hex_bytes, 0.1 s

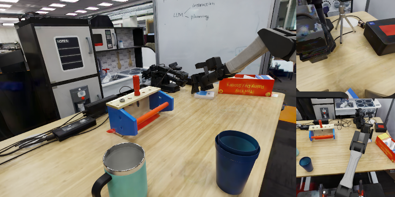R 282 328 924, -37 48 80, 90 0 43, 71. Camera 342, -2 36 93, 100 5 0

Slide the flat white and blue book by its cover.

7D77F67B884C7E97CC0C4
